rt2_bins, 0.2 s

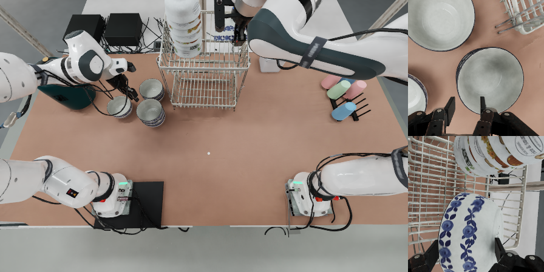R 528 -93 520, 54 6 -84, 84 5 55, 77. L 446 408 206, -10 -20 -97, -50 -84 22, 40. Camera -55 18 936, 36 1 -93, -1 -100 -2

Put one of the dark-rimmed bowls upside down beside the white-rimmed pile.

0 141 129 119 129 119 133 147 128 129 120 130 128 128 142
